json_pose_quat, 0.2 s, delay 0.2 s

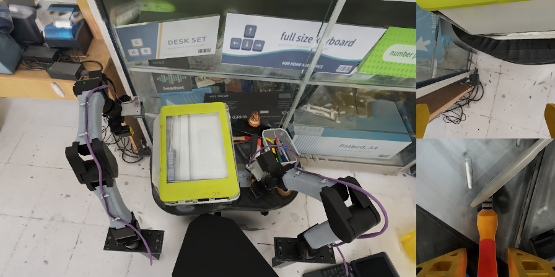R 235 -160 14, 20 19 -96, 66 -75 -1, 30. L 401 358 211, 23 -33 -91, -97 -14 -20, 92. Camera -154 29 995, 53 3 -85, 5 -100 0
{"right": {"position": [0.235, -0.160, 0.014], "rotation": [0.052, -0.926, -0.350, -0.130], "gripper": 0.030}, "left": {"position": [0.401, 0.358, 0.211], "rotation": [0.047, 0.727, -0.655, 0.201], "gripper": 0.092}}

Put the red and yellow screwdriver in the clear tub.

{"right": {"position": [0.224, -0.170, 0.021], "rotation": [0.055, -0.926, -0.350, -0.131], "gripper": 0.000}, "left": {"position": [0.401, 0.358, 0.212], "gripper": 0.093}}
